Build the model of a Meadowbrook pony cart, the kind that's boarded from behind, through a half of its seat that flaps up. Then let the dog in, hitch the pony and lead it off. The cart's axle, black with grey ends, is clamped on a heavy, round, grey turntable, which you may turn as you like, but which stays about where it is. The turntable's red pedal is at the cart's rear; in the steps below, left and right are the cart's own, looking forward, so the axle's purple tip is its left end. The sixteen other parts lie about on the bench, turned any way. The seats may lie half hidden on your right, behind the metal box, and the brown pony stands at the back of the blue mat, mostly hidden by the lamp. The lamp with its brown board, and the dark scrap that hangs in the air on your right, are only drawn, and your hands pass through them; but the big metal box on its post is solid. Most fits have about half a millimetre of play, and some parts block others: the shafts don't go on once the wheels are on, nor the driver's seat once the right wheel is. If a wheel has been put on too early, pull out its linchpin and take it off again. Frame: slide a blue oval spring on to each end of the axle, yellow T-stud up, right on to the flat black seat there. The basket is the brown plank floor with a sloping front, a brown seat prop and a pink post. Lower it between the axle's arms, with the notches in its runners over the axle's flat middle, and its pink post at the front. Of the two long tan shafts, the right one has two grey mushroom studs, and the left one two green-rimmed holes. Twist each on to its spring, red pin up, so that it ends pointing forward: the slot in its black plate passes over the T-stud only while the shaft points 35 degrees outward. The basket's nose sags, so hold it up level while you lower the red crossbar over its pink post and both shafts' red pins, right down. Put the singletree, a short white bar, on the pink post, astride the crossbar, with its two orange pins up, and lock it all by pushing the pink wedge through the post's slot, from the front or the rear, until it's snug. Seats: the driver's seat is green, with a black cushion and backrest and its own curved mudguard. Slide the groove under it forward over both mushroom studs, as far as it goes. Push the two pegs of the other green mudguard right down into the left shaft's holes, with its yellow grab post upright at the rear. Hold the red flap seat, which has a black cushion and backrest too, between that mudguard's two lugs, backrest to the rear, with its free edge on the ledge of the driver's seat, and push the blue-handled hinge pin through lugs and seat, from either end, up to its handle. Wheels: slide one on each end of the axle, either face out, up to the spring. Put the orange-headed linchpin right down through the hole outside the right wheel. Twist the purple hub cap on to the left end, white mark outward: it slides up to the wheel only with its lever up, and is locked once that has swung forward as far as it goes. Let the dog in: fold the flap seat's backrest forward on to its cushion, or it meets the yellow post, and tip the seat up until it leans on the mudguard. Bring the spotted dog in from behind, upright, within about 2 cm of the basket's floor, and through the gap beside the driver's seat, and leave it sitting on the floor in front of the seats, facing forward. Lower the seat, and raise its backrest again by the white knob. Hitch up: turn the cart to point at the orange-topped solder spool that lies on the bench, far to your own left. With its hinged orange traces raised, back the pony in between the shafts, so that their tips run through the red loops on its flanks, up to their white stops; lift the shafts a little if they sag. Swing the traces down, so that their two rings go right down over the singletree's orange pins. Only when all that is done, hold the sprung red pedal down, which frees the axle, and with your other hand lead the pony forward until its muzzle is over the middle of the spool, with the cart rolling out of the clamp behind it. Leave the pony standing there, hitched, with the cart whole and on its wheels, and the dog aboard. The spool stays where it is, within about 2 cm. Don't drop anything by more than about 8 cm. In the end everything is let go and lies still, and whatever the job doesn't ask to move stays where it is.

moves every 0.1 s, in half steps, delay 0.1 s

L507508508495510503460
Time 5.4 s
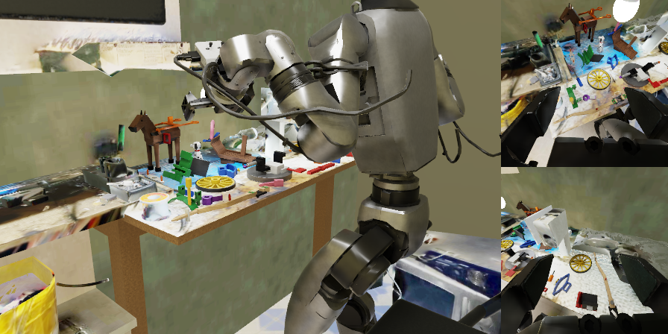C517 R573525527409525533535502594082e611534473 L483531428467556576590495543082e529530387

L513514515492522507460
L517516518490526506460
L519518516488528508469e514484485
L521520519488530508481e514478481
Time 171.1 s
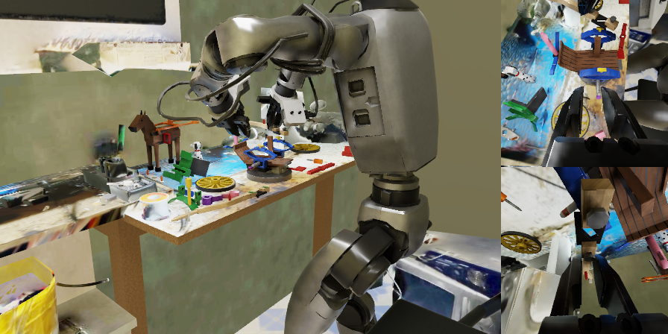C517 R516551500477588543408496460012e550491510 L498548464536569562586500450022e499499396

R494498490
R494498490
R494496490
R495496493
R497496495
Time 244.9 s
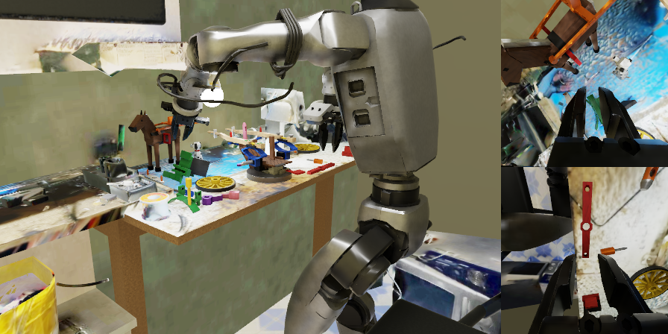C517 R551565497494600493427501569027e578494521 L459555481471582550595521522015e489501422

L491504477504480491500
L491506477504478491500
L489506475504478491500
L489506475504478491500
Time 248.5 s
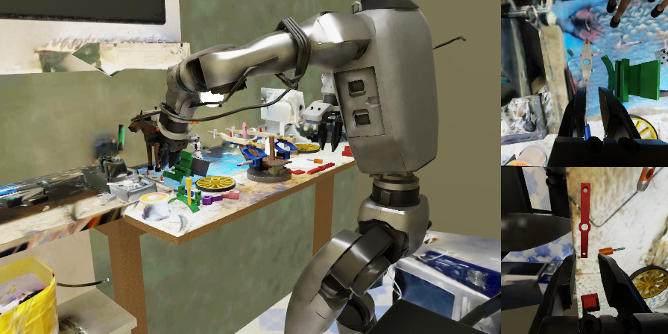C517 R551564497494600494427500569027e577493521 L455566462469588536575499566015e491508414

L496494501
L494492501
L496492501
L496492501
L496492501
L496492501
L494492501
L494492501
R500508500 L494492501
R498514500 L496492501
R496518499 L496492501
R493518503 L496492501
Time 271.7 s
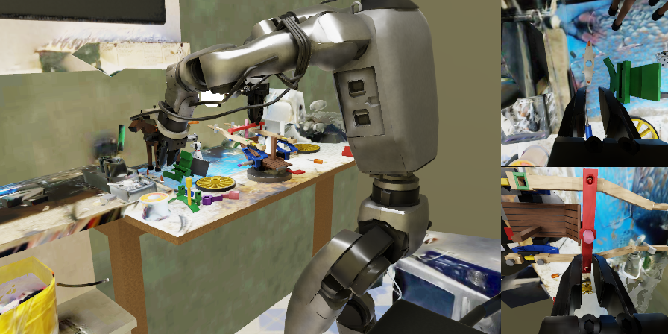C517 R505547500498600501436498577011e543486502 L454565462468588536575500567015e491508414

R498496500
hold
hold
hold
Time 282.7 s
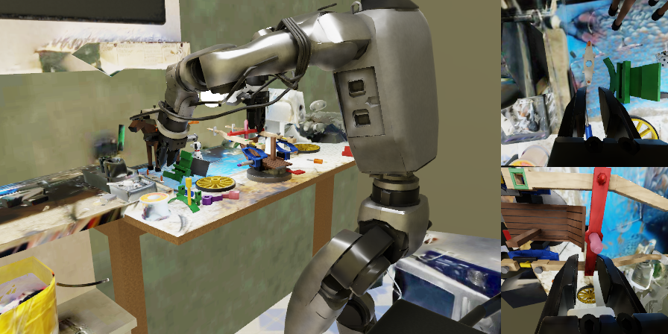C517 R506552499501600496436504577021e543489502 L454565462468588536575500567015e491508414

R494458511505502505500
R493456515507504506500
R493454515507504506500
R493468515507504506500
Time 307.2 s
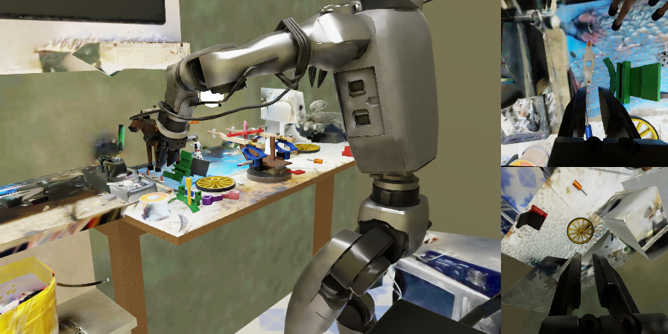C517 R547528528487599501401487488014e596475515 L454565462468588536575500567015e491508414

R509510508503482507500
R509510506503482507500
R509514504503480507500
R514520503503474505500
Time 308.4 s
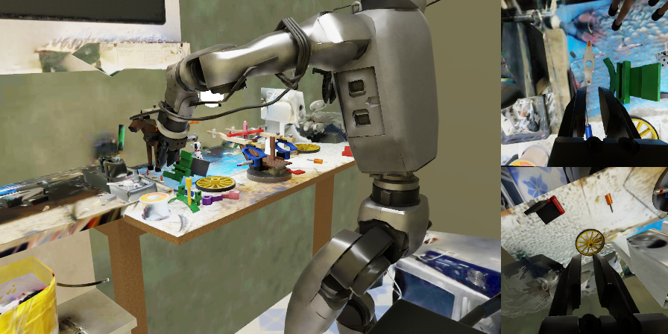C517 R556539527490600498414491451014e598478515 L454565462468588536575500567015e491508414

R509522496502480502500
R505514497501486504500
R503514497501486504500
R505516497501486506500
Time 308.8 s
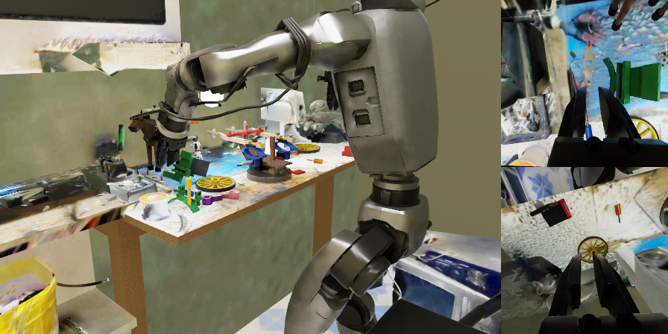C517 R559544526493600498420493441014e598479515 L454565462468588536575500567015e491508414

R509522496501484504500
R510522494501482504500
R509520496502484502500
R509520498500486502500
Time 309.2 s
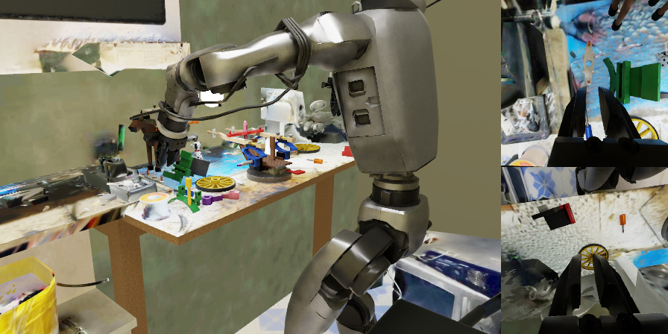C517 R562548525494600498427494432014e598480515 L454565462468588536575500567015e491508414

R511522498499486504500
R511524496499484504500e508514500
R511522496501486504500
R502514500503486505500
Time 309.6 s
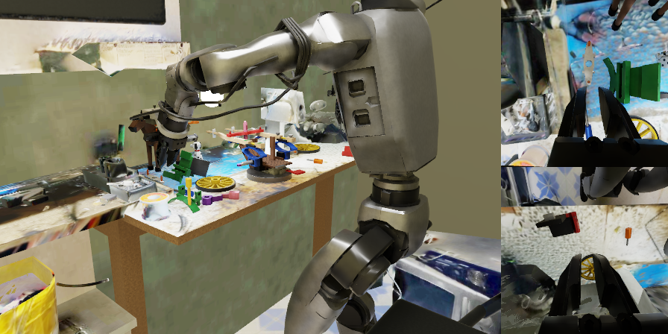C517 R566554524497600496433495426014e598481516 L454565462468588536575500567015e491508414

R497508503505488507500
R500508502501492504500
R502510500499494504500
R504510501499494504500
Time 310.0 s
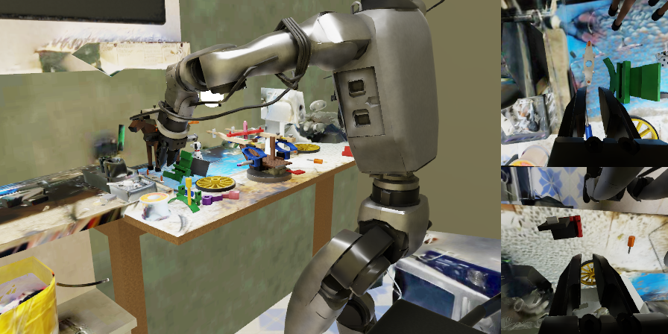C517 R567555524497600497438496421014e599482516 L454565462468588536575500567015e491508414

R506512499499494504500
R506510499499496504500
R504510499499496504500
R504508499
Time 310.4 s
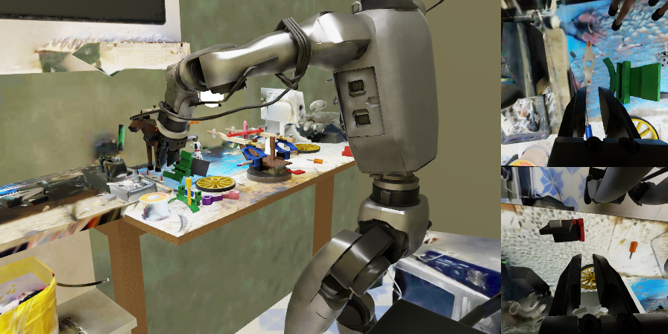C517 R568558524498600497442496419014e599483516 L454565462468588536575500567015e491508414

R504508499499496504500
R504508499
R506508499500496502500
R504508499
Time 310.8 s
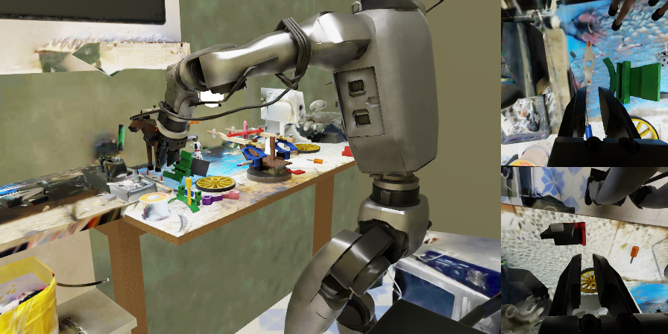C517 R570559524498600497444497417014e599483516 L454565462468588536575500567015e491508414

R504508499500496502500
R504508499
R504508499499496504500
R505508497
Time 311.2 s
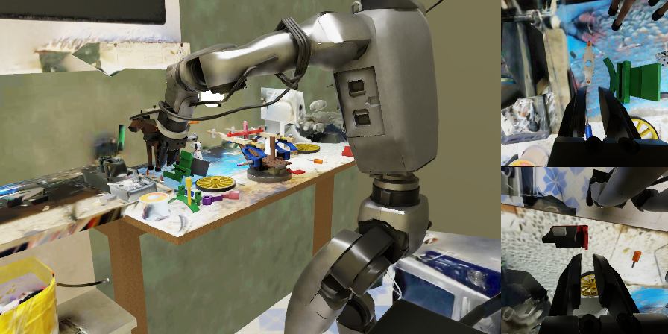C517 R571561524499600498446498416014e599483516 L454565462468588536575500567015e491508414

R505506497499496504500
R502504498
R502502500
hold
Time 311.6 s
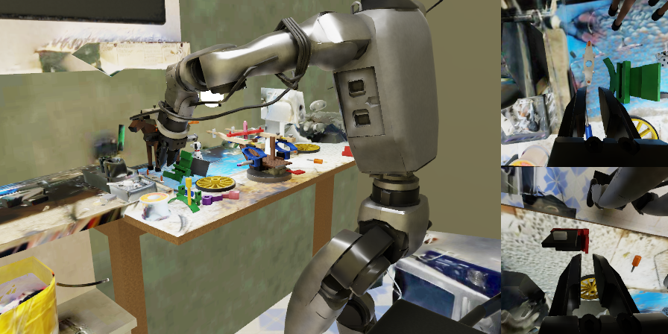C517 R571562523499600498449498414014e599484516 L454565462468588536575500567015e491508414

hold
hold
L499496496503500505500
L498492491505500507500
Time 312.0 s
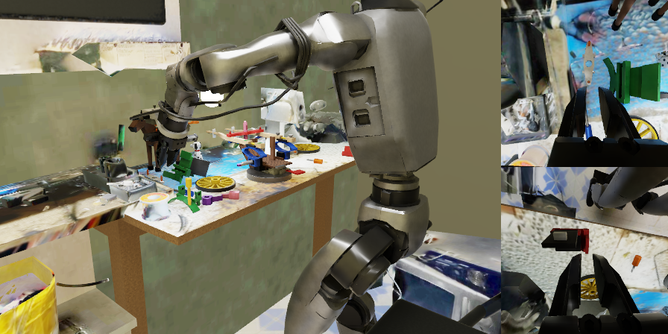C517 R571562523498600498448497414014e599484516 L454565462468587536575500567015e491508414

L497492493503500507500
L500494502
hold
hold
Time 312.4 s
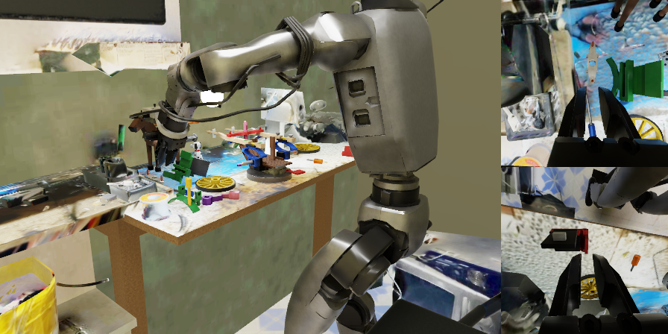C517 R571562523497600497448496415014e599484516 L453564461465586537575502567015e491508412

hold
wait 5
L500508502
L497514503
L495518503
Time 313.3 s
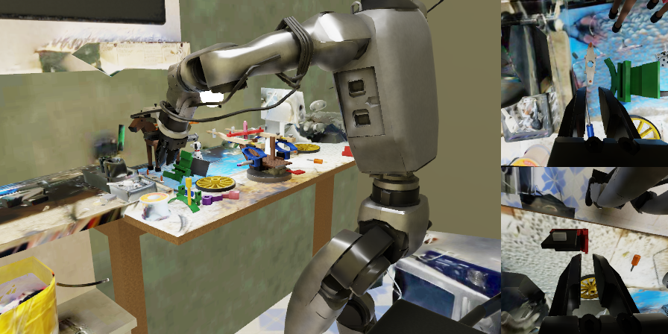C517 R572562523497600497448496415014e600484516 L454565463466586538575500566015e491508413

L493520496
L493520496
L493520496
L495516495
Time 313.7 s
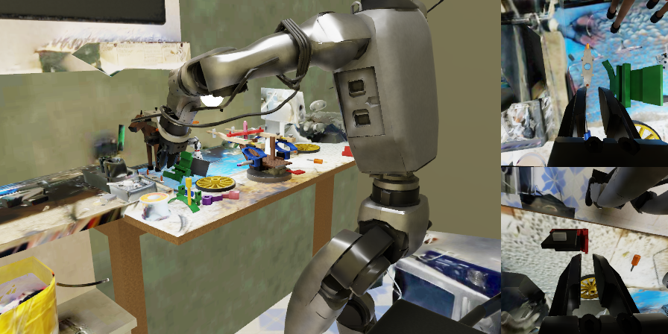C517 R572562523497600497448496415014e600484516 L454567464466586538575500566015e491510414

L495514495
L495514495
L495514495
L495514495
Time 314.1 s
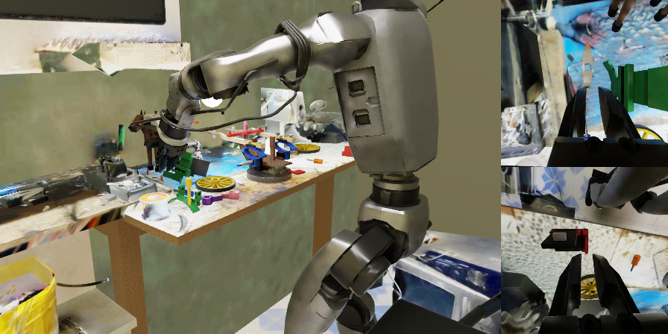C517 R572562523497600497448496415014e600484516 L453569464466586538575500566015e491511415

L495512495
L495512495
L497510493
L497510495
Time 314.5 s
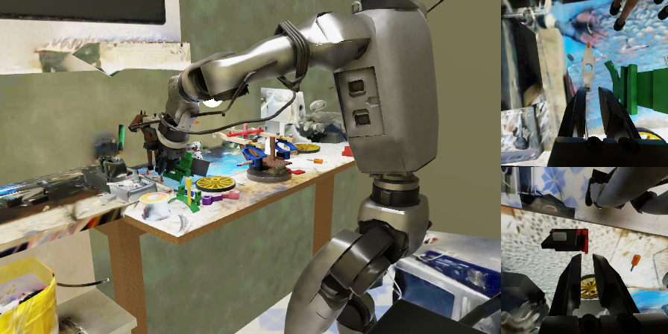C517 R572562523497600497448496415014e600484516 L453570464466586538575500566015e491511416

L497510495
L495512495
L495512495
L495512495
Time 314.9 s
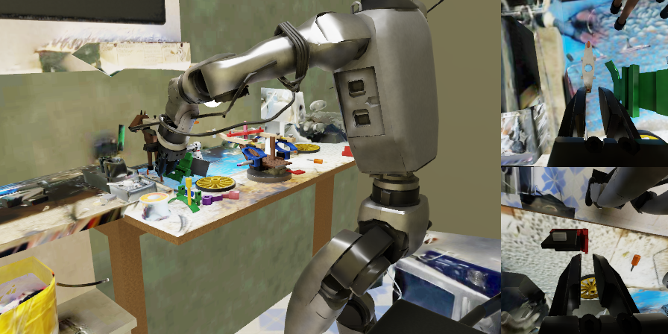C517 R572562523497600497448496415014e600484516 L453571465466586538575500566015e491512417

L495510497
L495510497
L497508495
L497504495
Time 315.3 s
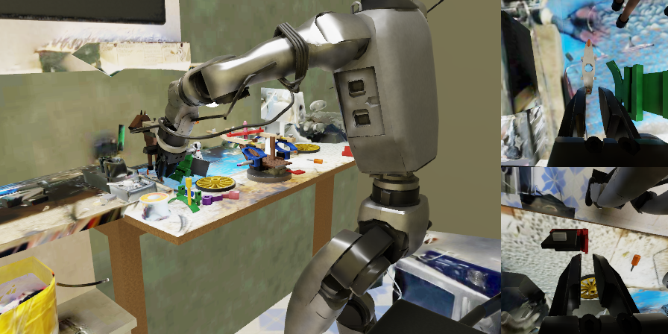C517 R572562523497600497448496415014e600484516 L452573465466586538575500566015e491513417

L497502495
L495504493
L495504493
L497502495
hold
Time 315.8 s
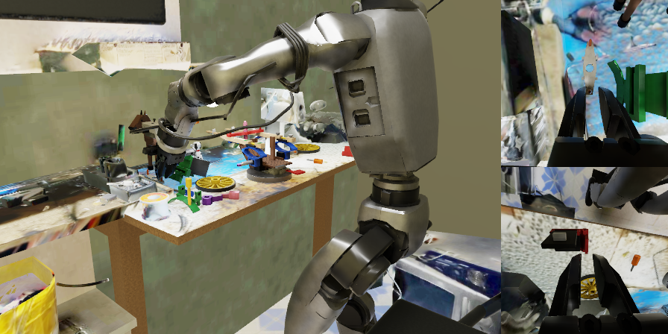C517 R572562523497600497448496415014e600484516 L452573464465586538575501567015e491513417

hold
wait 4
L500500500502500500485
L500500500502500500485
L500500500502500500495
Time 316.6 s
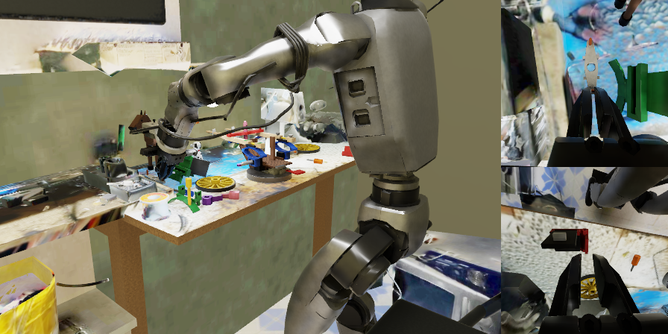C517 R572562523497600497448496415014e600484516 L452573464465586538575501566004e491513417

L499500496
L499500496
hold
hold
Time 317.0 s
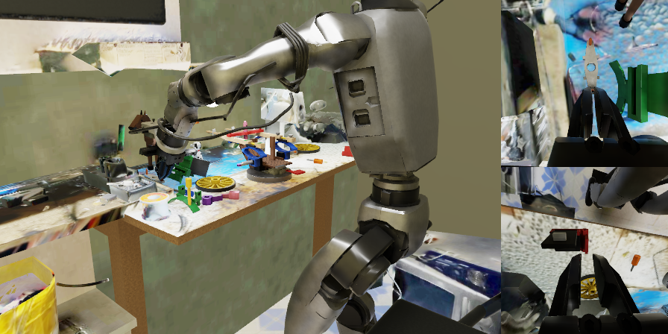C517 R572562523497600497448496415014e600484516 L452573464465586538575501566004e491513417

hold
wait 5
L502488502
L502476502
L503468503
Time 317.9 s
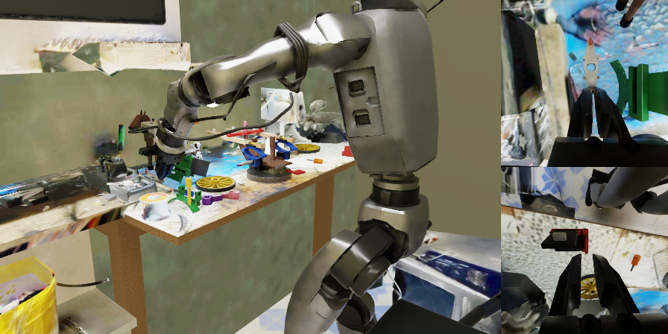C517 R572562523497600497448496415014e600484516 L451572463465586537575502567004e491512416

L503464507502502500497
L505474507
L509474508504506499497
L510470512504510499497
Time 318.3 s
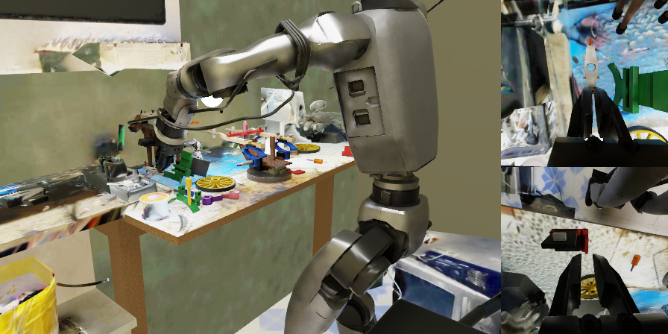C517 R572562523497600497448496415014e600484516 L452567463465586538575502566004e491509415

L512464513506512501497
L515466516506512501497
L515466514508512500497
L515466516508512500497
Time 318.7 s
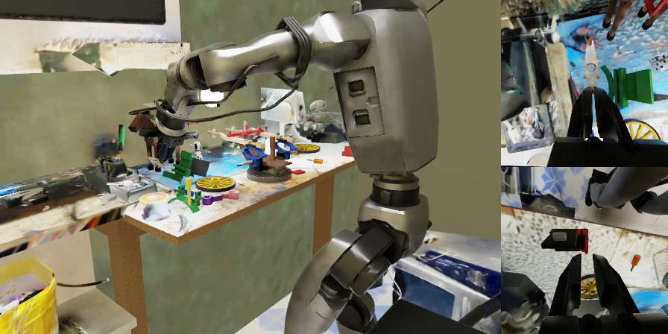C517 R572562523497600497448496415014e600484516 L453562464466584542579501562004e491507413

L511468515506512499497
L513468515506512501497
L514468513506512501497
L514464513508512502497
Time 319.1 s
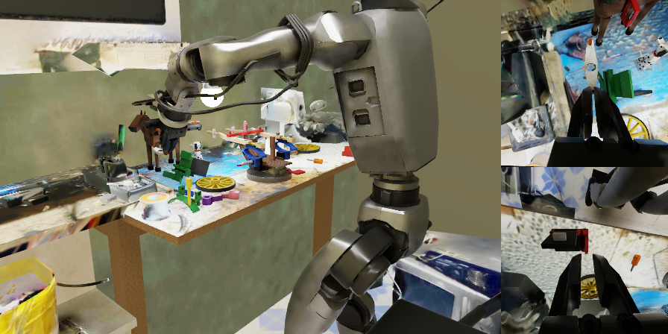C517 R572562523497600497448496415014e600484516 L455557466469583547583500556004e491505411

L515464516508514502497
L515464516508514502497
L515464516508514502497
L512470513506510501497
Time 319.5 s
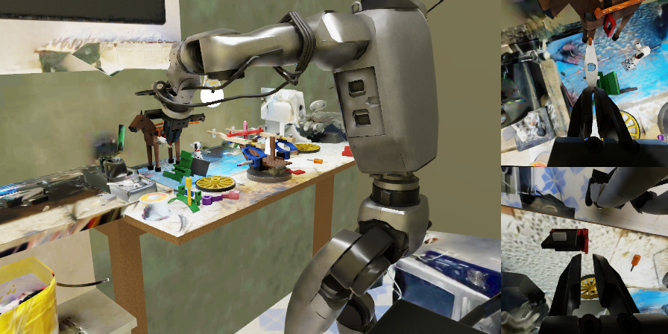C517 R572562523497600497448496415014e600484516 L457552468472581552587498550004e491502409

L512470513506512501497
L512468513506514501497
L514464513508516502497
L514466513507516504497
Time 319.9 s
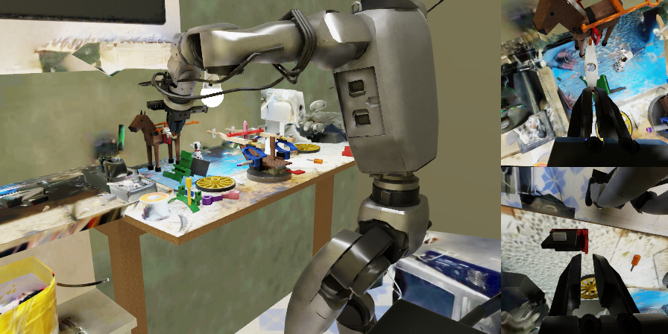C517 R572562523497600497448496415014e600484516 L460547470476579557591497542004e492500408

L515466514507516504497
L512472513505512503497
L515476516506518501497
L521480519508524502497
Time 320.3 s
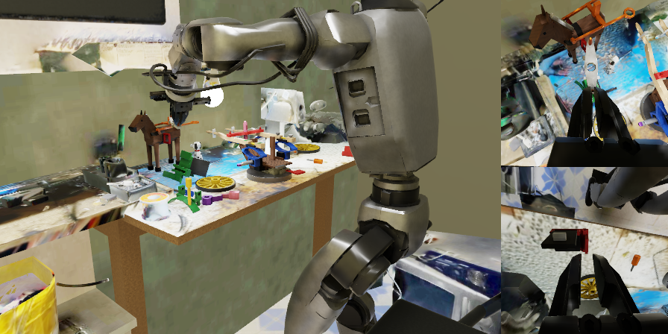C517 R572562523497600497448496415014e600484516 L462542471481576562594496534004e492499407

L522478519507528504497
L526484520507530506497
L528490522507532506497
L524494520507528506497
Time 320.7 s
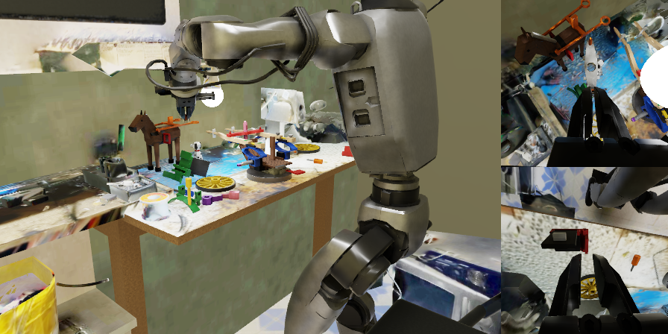C517 R572562523497600497448496415014e600484516 L466540474490574567598497519004e492498407

L524496520505528505497
L528498522505532503497
L526500520503530503497
L524496522503530505497
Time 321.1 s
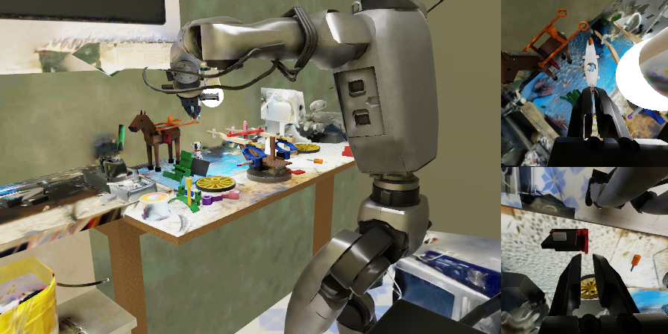C517 R572562523497600497448496415014e600484516 L471540477501572570600498501004e492499408

L524496520503530507497
L522498519501528504497
L522498519501528504497
L524498520499532506497
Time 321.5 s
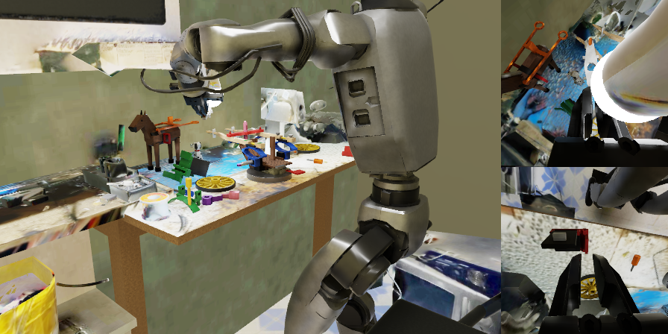C517 R572562523497600497448496415014e600484516 L476539481513571569598501481004e491499411

L521498517499528506497
L521498517497528505497
L522500519497530505497
L521500519497528505497
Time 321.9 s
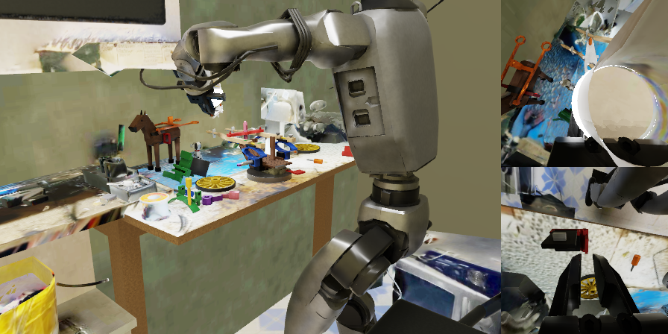C517 R572562523497600497448496415014e600484516 L480539483522573565594503465004e490500414

L519500516495528505497
L519498516494528507497
L521498517495526505497
L519500514495524505497
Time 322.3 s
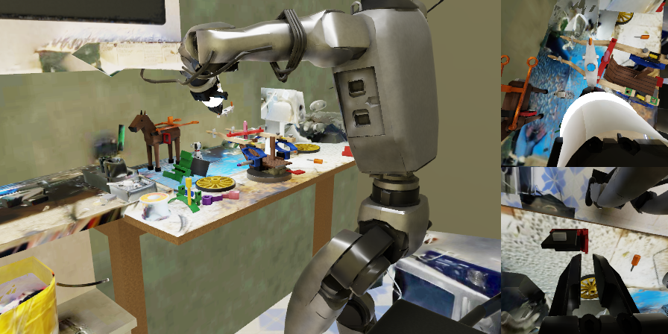C517 R572562523497600497448496415014e600484516 L485539487531576557585505447004e489500419

L517500514493522505497
L517500516492522507497
L514498513495518505497e498506526
L512498511495516505497e499508522
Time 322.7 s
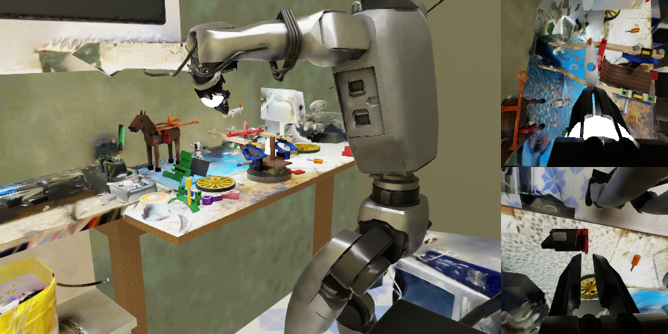C517 R572562523497600497448496415014e600484516 L488540488537579549577504436004e489500424

L510494512497514505497
L508496512495514505497
L508494512497512503497
L508496510497512503497
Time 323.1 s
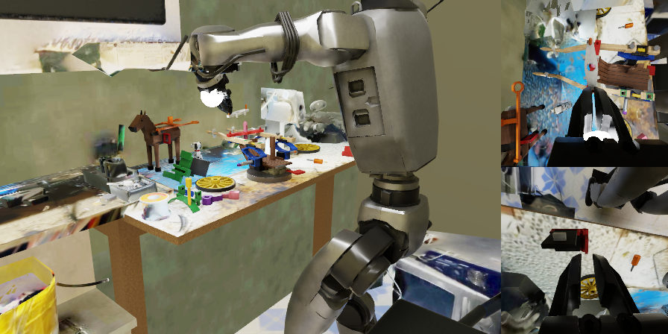C517 R572562523497600497448496415014e600484516 L490540490539581544571504430004e489501427

L508498510497510503497
L508496510497510503497
L506496510497508503497
L507496508498508502497
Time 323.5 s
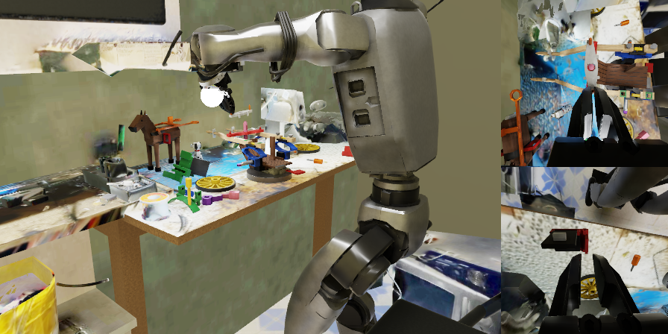C517 R572562523497600497448496415014e600484516 L491540491540583540567504426004e489500430

L506496510498508502497
L506496510500508502497
L506496510499508504497
L509496508499508504497
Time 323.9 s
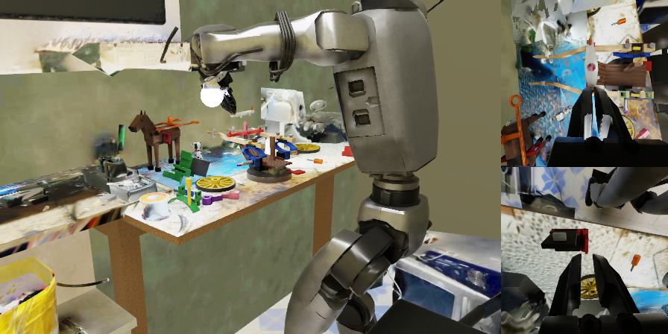C517 R572562523497600497448496415014e600484516 L492540491541584537563503423004e489500432

L508496510497508503497
L508496510498508502497
L506496510498508502497
L507496508498508502497
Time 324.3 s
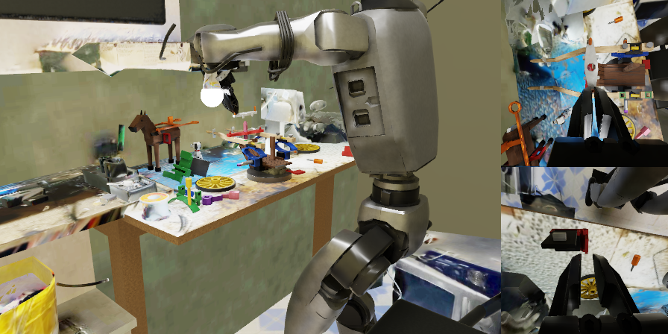C517 R572562523497600497448496415014e600484516 L493540492541585533560502420004e489500433

L505494507499506504497
L505494507
L503494507
L501494506
